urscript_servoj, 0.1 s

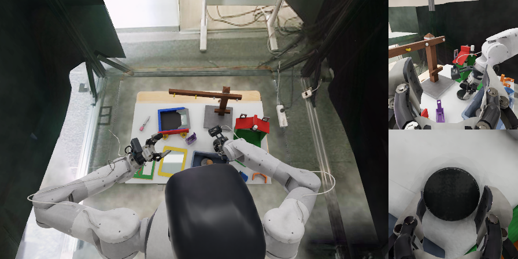R joints -43 -47 10 -95 -28 25 48, 452 -117 14, 41 23 -88, 50 -87 0, 67. L joints 45 -22 5 -103 42 -11 61, 365 152 298, 44 -84 31, -89 -46 0, 84. Camera 29 17 1239, 39 1 -92, 0 -100 -1
servoj([-0.7479, -0.8272, 0.1676, -1.6497, -0.4818, 0.4375, 0.8334]) # right
rq_move(120) # right
servoj([0.7940, -0.3787, 0.0843, -1.7970, 0.7330, -0.1938, 1.0635]) # left
rq_move(85) # left

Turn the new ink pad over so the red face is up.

servoj([-0.7321, -0.8129, 0.1761, -1.6798, -0.4672, 0.4359, 0.8602]) # right
rq_move(203) # right
servoj([0.7948, -0.3868, 0.0848, -1.7989, 0.7321, -0.1863, 1.0582]) # left
